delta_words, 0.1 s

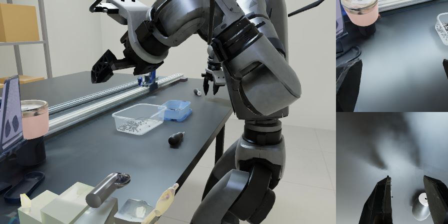R 173 245 1109, -6 97 23, -97 0 -26, 32. L -84 73 467, -59 56 58, 68 -4 73, 80. Camera 269, 0 28 96, 100 0 0

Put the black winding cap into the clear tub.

R left 17 up 25 away 15 tipaway 2 cw 1 tipleft 1 open 14
